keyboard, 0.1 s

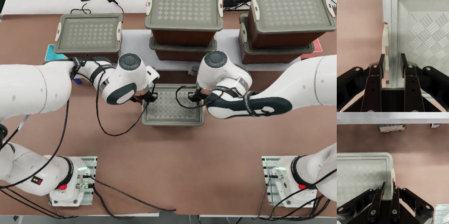R 133 891 352, 0 100 0, 100 0 -3, 28. L -135 890 354, 0 100 0, 100 0 -2, 28. Camera 1036, -2 95 32, 100 3 0

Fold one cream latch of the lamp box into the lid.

R> r4 L> r4 x1
